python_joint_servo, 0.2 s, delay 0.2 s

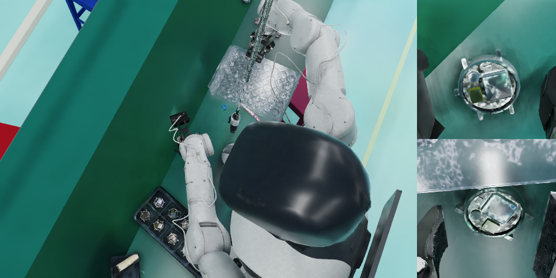R joints -19 -25 -36 -35 -89 -36 -42, 281 -636 18, 2 16 -99, 99 -11 0, 55. L joints 49 -107 -24 -48 62 14 -54, 375 -164 14, 27 -26 -93, -69 -72 0, 62. Camera 176 90 1372, 10 -21 -97, -91 -43 0
right.servo_j([-0.336, -0.444, -0.622, -0.609, -1.549, -0.624, -0.731])
right.gripper.move(0.055)
left.servo_j([0.852, -1.863, -0.420, -0.843, 1.089, 0.250, -0.945])
left.gripper.move(0.062)

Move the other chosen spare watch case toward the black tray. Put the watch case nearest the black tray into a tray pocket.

right.servo_j([-0.351, -0.456, -0.620, -0.588, -1.541, -0.619, -0.741])
left.servo_j([0.834, -1.855, -0.386, -0.846, 1.047, 0.264, -0.937])
